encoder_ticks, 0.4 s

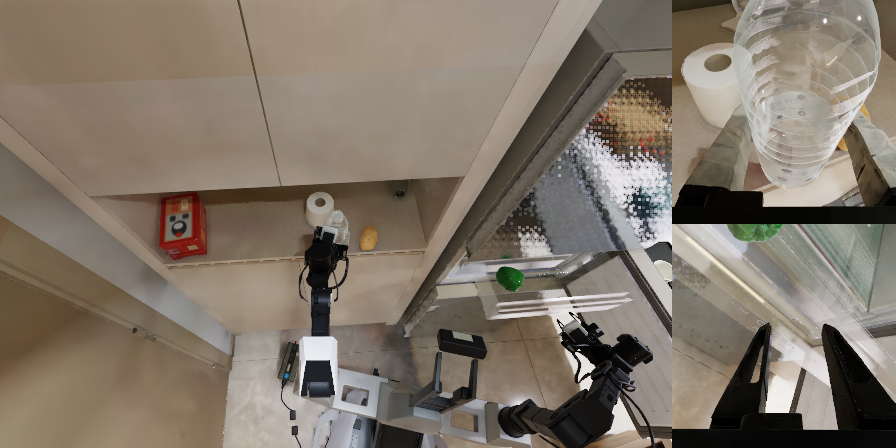R joints -43 71 -46 14 51 -78, 276 -394 287, 84 24 -48, 52 -59 61, 35. L joints 13 72 -66 3 -16 3, 361 339 428, 96 -9 -27, -9 -100 0, 62. Camera -123 249 1311, 50 10 -86, 19 -98 0
1553,2852,1526,2207,2632,1157,35,2195,2865,1296,2087,1864,2083,62

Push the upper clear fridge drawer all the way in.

1482,2979,1677,1939,2699,987,26,1983,2876,1282,2082,2037,2060,21
